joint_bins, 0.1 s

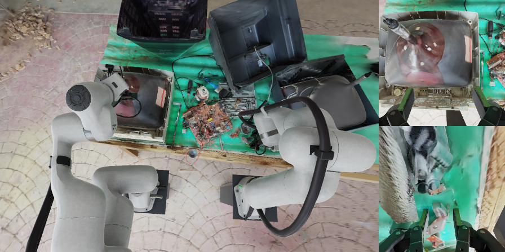R joints 18 3 -23 -168 64 156 39, 277 -303 20, 0 35 -94, -97 21 8, 44. L joints 5 -63 5 -160 1 127 10, 350 358 411, 49 2 -87, 0 -100 -2, 91. Camera -30 52 1172, 32 1 -95, 6 -100 1

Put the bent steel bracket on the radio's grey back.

128 130 128 129 129 128 127 111 128 128 128 128 128 128 128 255
